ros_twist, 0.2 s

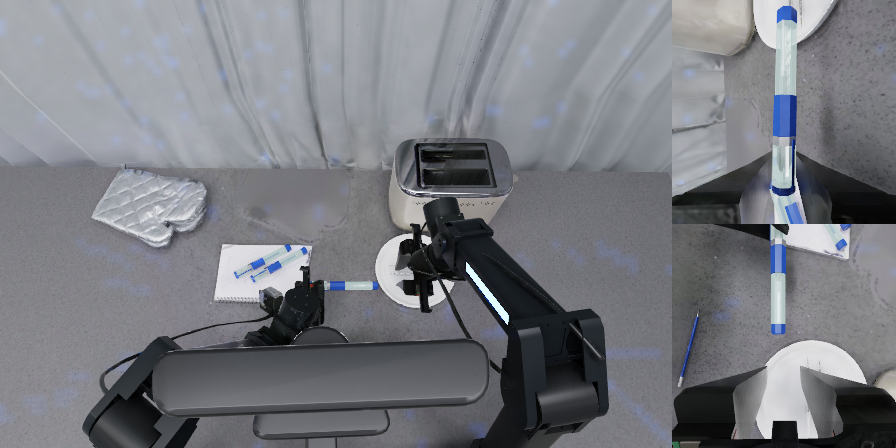R 358 -155 133, 11 37 -92, 99 -3 10, 31. L 356 10 100, 71 -31 -63, -64 7 -76, 18. Camera 70 -19 929, 47 -1 -89, -6 -100 -2

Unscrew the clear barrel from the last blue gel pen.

right_twist: {linear: {x: 0.000, y: 0.000, z: 0.000}, angular: {x: 0.00, y: 0.00, z: 0.00}}
right_gripper: {position: 0.032}
left_twist: {linear: {x: 0.000, y: 0.000, z: 0.000}, angular: {x: 0.00, y: 0.00, z: 0.00}}
left_gripper: {position: 0.000}
